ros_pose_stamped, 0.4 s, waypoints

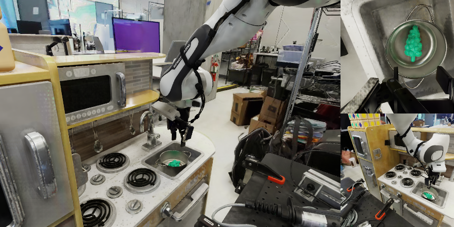R 679 -190 148, 2 0 -100, 98 -20 2, 55. Camera 231 398 559, 60 -71 -36, -75 -66 5
pose: {position: {x: 0.6785, y: -0.1904, z: 0.1477}, orientation: {x: 0.775, y: 0.632, z: 0.005, w: 0.007}}
gripper: {position: 0.0549}

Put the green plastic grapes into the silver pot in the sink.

pose: {position: {x: 0.6751, y: -0.1894, z: 0.1499}, orientation: {x: 0.774, y: 0.633, z: 0.004, w: 0.003}}
gripper: {position: 0.0551}
